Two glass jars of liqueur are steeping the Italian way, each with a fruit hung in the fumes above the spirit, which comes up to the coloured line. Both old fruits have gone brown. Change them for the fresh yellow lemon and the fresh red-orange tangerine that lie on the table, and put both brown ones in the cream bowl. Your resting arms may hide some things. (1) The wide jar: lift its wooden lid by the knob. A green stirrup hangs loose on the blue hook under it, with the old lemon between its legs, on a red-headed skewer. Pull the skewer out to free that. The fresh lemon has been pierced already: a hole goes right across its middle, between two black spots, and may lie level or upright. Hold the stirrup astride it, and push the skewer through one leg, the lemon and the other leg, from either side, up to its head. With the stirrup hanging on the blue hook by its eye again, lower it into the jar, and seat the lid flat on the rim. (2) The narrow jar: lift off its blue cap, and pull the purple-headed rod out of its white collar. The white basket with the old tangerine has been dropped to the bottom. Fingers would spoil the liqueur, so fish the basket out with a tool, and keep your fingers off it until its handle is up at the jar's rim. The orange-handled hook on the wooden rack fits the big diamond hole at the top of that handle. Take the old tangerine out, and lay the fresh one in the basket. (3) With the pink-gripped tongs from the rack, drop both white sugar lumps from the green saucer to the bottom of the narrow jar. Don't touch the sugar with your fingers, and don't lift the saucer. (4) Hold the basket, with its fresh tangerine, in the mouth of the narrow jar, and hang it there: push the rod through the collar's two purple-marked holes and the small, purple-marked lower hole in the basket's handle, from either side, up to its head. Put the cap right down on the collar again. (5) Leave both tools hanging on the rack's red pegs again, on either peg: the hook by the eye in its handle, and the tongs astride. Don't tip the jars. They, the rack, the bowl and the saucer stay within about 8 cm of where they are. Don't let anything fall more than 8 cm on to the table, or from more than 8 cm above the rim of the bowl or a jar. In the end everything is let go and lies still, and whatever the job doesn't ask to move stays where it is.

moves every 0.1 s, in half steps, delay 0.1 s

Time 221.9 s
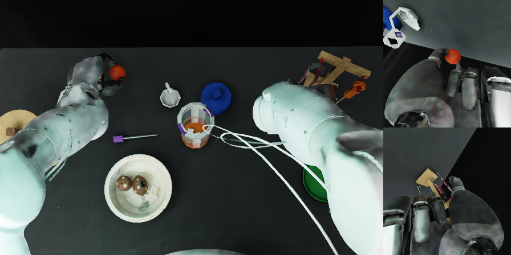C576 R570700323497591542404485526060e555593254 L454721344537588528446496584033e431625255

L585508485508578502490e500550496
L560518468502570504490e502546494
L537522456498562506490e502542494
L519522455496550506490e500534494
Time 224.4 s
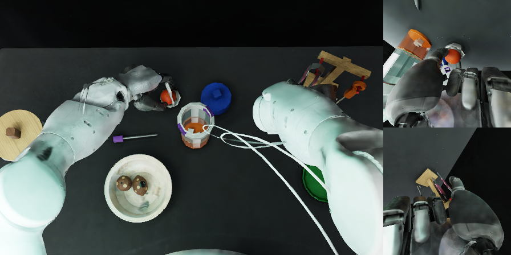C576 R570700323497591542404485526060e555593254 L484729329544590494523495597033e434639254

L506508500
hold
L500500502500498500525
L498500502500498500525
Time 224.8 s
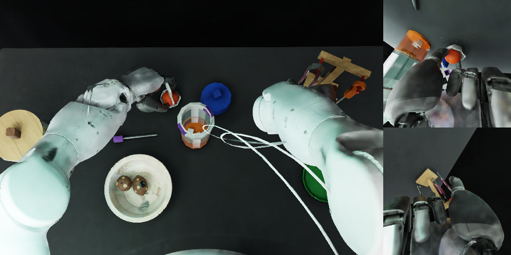C576 R570700323497591542404485526060e555593254 L485731329543590494523496597033e435640254

L500500502500498500521
L500500500
hold
hold
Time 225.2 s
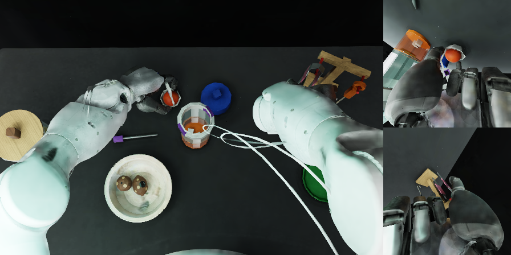C576 R570700323497591542404485526060e555593254 L486731329544590494522496597052e435640254

hold
L490496503
L480492505
L476490506
L476490504
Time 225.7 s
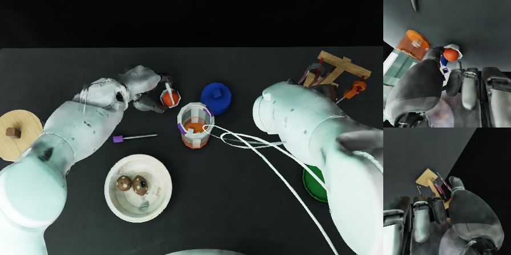C576 R570700323497591542404485526060e555593254 L483729330544590494522495597052e433639254

L480492505
L476482504e478496495
L470472506e470488492
L467458508
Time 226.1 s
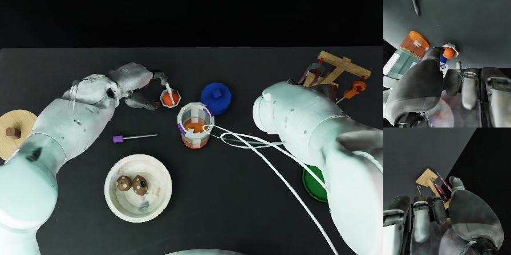C576 R570700323497591542404485526060e555593254 L478726331543590494522496597052e430638253

L474452506
L484470505
L496494500
hold
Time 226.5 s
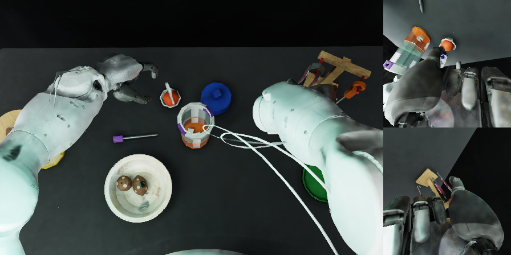C576 R570700323497591542404485526060e555593254 L473719333544590495522495598052e426633253

hold
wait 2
L500500498500502500479
L500500498500502500479
L500500500500500500491
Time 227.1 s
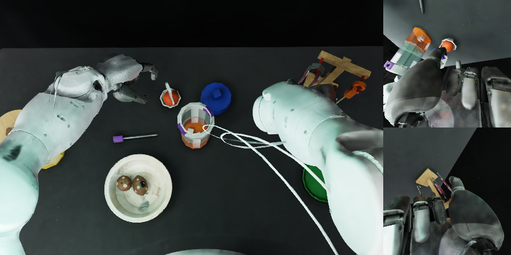C576 R570700323497591542404485526060e555593254 L473719333544590494522495597037e426633253

hold
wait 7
L500502498e498496500
L497506492500496506500e496488500
L489510481501494510500e488474499
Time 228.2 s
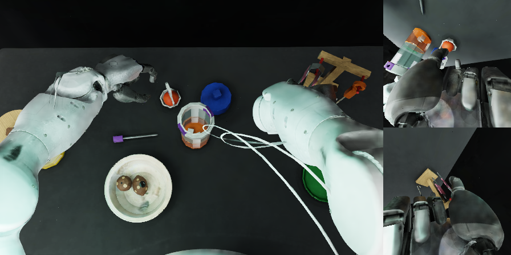C576 R570700323497591542404485526060e555593254 L473720332543590494522496597032e425632253

L480514471503490512500e484464497
L470518462501486514500e482458495
L461518451499482514500e480454493
L452518441499478514500e479452489
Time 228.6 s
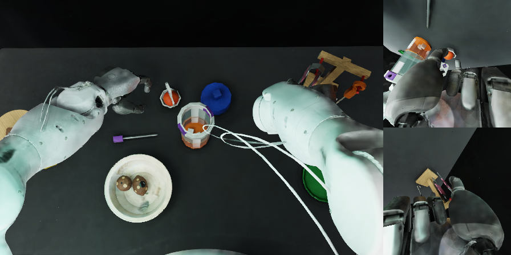C576 R570700323497591542404485526060e555593254 L468723325534594498514497599032e422625252

L444514432499476514500e477452487
L442510428497474512500e479454485
L444506430495474510500e481458485
L450504437495476510500e485466485
